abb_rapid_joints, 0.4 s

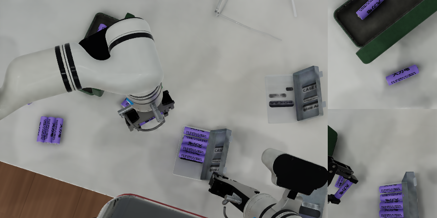R joints -5 105 -137 -117 -159 -59 229, 218 -51 59, 31 46 -83, 5 -88 -47, 9. L joints -50 -106 127 78 127 87 -284, 294 99 52, -3 -5 -100, 71 -71 1, 49. Camera 96 16 1017, 22 6 -97, 28 -96 0
T_ROB_R: MoveAbsJ [-5.0,105.2,-137.4,-117.1,-158.6,-59.1,229.2], vmax, fine, tool0;
T_ROB_R: g_MoveTo 8.9;
T_ROB_L: MoveAbsJ [-49.8,-106.2,126.7,78.3,127.1,87.1,-283.9], vmax, fine, tool0;
T_ROB_L: g_MoveTo 49.3;

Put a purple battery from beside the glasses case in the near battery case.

T_ROB_R: g_MoveTo 3.0;
T_ROB_L: MoveAbsJ [-51.4,-107.0,129.4,80.8,124.2,86.3,-272.8], vmax, fine, tool0;
T_ROB_L: g_MoveTo 39.2;
